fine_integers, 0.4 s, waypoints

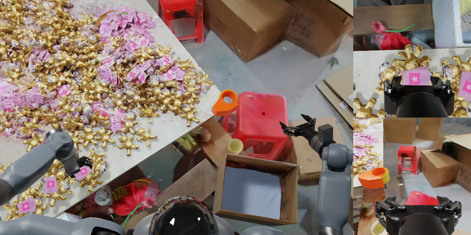R 537 -468 395, 75 28 -60, 35 -94 0, 103. L 289 448 312, -12 1 -99, -53 84 7, 75. Camera 35 4 1595, 38 2 -92, 3 -100 -2
53716,-46833,39530,-26351,-4848,-13163,10320,28879,44823,31191,8466,-29079,-600,7483

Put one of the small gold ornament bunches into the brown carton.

53716,-46833,39530,-26351,-4848,-13163,10320,28806,44750,32351,8974,-28710,-320,3372
